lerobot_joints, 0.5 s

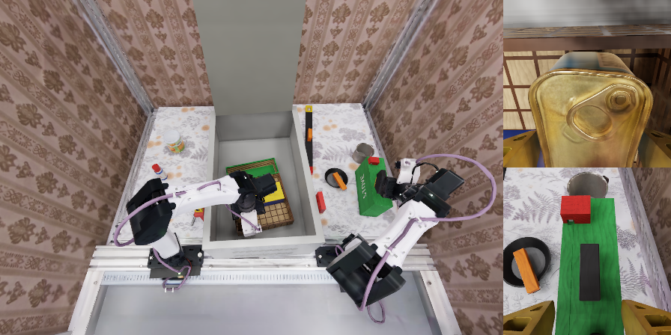R joints -53 53 47 -48 -30 -35, 214 -441 177, 70 -8 -71, -12 -99 -1, 44. L joints -65 97 68 -59 0 106, 145 38 62, 0 -2 -100, -21 98 -2, 63. Camera -108 3 845, 50 3 -87, 0 -100 -3
{"right_j1.pos": -53.1, "right_j2.pos": 53.3, "right_j3.pos": 46.5, "right_j4.pos": -47.9, "right_j5.pos": -30.5, "right_j6.pos": -34.6, "right_grip.pos": 47, "left_j1.pos": -64.8, "left_j2.pos": 97.3, "left_j3.pos": 67.7, "left_j4.pos": -58.7, "left_j5.pos": -0.1, "left_j6.pos": 106.2, "left_grip.pos": 67}

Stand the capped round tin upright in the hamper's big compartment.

{"right_j1.pos": -53.1, "right_j2.pos": 53.3, "right_j3.pos": 46.5, "right_j4.pos": -47.9, "right_j5.pos": -30.5, "right_j6.pos": -34.6, "right_grip.pos": 47, "left_j1.pos": -62.0, "left_j2.pos": 94.0, "left_j3.pos": 78.6, "left_j4.pos": -69.7, "left_j5.pos": 1.6, "left_j6.pos": 103.6, "left_grip.pos": 67}
